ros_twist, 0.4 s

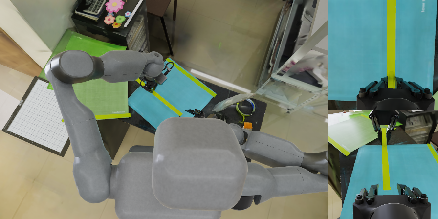R 334 -72 96, 47 58 -66, 78 -63 0, 45. L 458 87 74, 0 -1 -100, -78 62 0, 18. Camera -7 21 1209, 31 0 -95, 4 -100 1

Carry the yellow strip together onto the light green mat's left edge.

right_twist: {linear: {x: 0.034, y: 0.048, z: -0.060}, angular: {x: -0.02, y: 0.00, z: 0.01}}
right_gripper: {position: 0.030}
left_twist: {linear: {x: 0.000, y: 0.000, z: 0.000}, angular: {x: 0.00, y: 0.00, z: -0.01}}
left_gripper: {position: 0.013}
